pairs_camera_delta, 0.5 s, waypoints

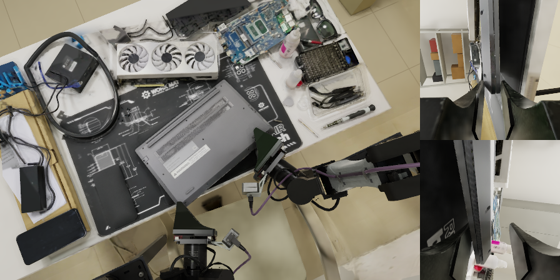R 125 -7 772, -75 -57 33, -13 -36 -92, 48. L -70 175 743, 1 -92 39, 12 38 92, 21. Camera 812, 0 -19 -98

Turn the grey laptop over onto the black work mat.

R: position x=+3 y=-5 z=+10 rotation rx=+1.2 ry=+1.8 rz=+2.0 grip=+1 | L: position x=+0 y=+0 z=+0 grip=-21
